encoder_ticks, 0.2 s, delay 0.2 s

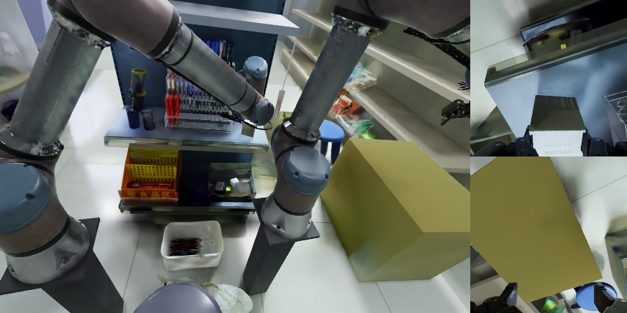R joints -14 -83 102 -122 -65 -63, 97 -925 252, 36 -31 -88, 61 79 -3, 87. L joints 20 -54 92 -146 -75 -38, 446 -314 64, 36 -20 -91, 48 88 0, 53. Camera -339 5 566, 73 -25 -64, -23 -97 12
1889,1104,3207,656,1306,1331,87,2280,1430,3092,389,1200,1615,53

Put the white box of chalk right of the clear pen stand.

1889,1104,3207,656,1306,1331,87,2281,1435,3100,375,1198,1621,72
